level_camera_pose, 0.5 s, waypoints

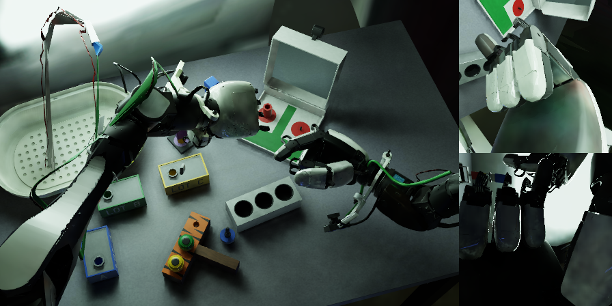R 102 836 452, -70 -71 -7, 44 -36 -82, 44, tips 41 108 70, 45 38 75, 24 75 5, 38 73 -10, 51 70 -25. L -20 875 541, -3 99 -12, 94 7 34, 33, tips 34 -98 76, 37 -40 78, 22 -73 12, 37 -72 -1, 51 -71 -14. Camera 1008, 0 87 50, 100 0 0
R525709363430429493544464418044t500500500i500500500m500500500r500500500l500500500 L495719385497599488594507534033t500500500i500500500m500500500r500500500l500500500

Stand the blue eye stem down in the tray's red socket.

R525709363430429493544464418050i500501500 L497724367497595469599506509031
